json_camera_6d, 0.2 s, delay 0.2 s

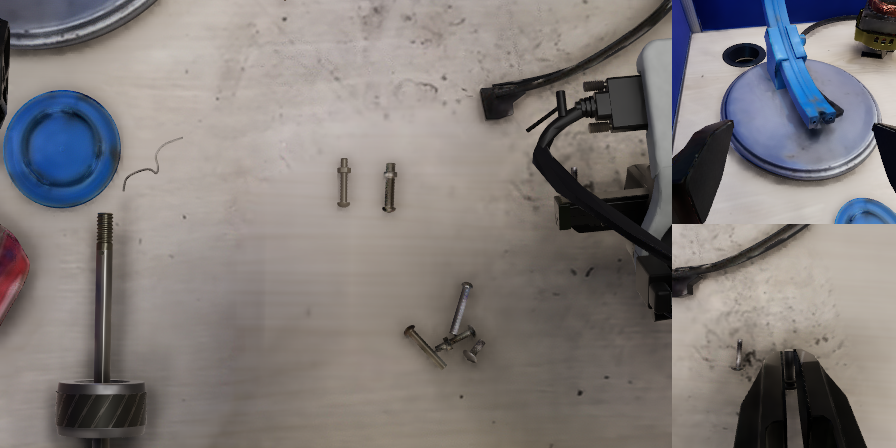R 154 -21 660, -3 -34 94, 100 -7 1, 4. L -196 -93 616, 27 -90 35, 96 26 -7, 82. Camera 694, -4 -5 -100
{"right": {"position": [0.154, -0.021, 0.660], "rotation": [-0.059, -0.938, -0.342, 0.998, -0.067, 0.013], "gripper": 0.004}, "left": {"position": [-0.196, -0.093, 0.616], "rotation": [0.024, -0.354, -0.935, 0.963, 0.260, -0.074], "gripper": 0.082}}

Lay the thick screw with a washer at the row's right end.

{"right": {"position": [0.168, -0.024, 0.667], "rotation": [0.011, -0.947, -0.321, 0.999, 0.025, -0.040], "gripper": 0.000}, "left": {"position": [-0.195, -0.093, 0.616], "rotation": [0.024, -0.354, -0.935, 0.962, 0.261, -0.074], "gripper": 0.082}}
